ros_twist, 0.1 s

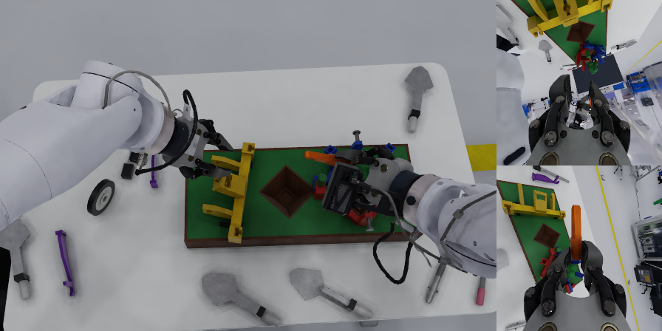R 445 -101 290, 65 56 -52, 74 -32 59, 16. L 476 92 264, 1 -60 -80, 91 -33 26, 30. Camera 139 72 1019, 39 -2 -92, -6 -100 0

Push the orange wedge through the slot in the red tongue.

right_twist: {linear: {x: 0.000, y: 0.000, z: 0.000}, angular: {x: 0.00, y: 0.00, z: 0.00}}
right_gripper: {position: 0.000}
left_twist: {linear: {x: -0.020, y: -0.090, z: 0.054}, angular: {x: -0.69, y: 0.29, z: -0.01}}
left_gripper: {position: 0.031}
